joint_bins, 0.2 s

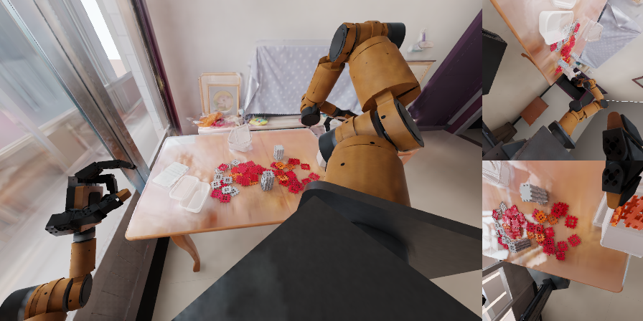R joints 41 30 58 93 98 -68 -46, 332 -915 189, 5 29 -96, 95 28 13, 69, tips -94 -70 152, -117 -142 154, -93 -161 151, -38 -90 42, -19 -109 35. L joints -90 -103 -95 93 21 43 89, 523 40 328, -39 -92 2, 92 -39 10, 69, tips -93 70 152, -117 143 154, -92 160 151, -37 91 42, -18 109 35. Torso joints 476. Base. Head -38 42. Camera 79 -39 686, 59 -46 -66, -61 -79 0

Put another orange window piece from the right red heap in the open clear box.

133 130 125 129 129 127 125 116 128 128 128 128 128 128 128 128 128 128 128 128 128 128 128 128 128 128 128 128 128 128 115 128 128 128 128 128 128 128 128 128 128 128 128 128 128 128 128 128 128 128 128 128
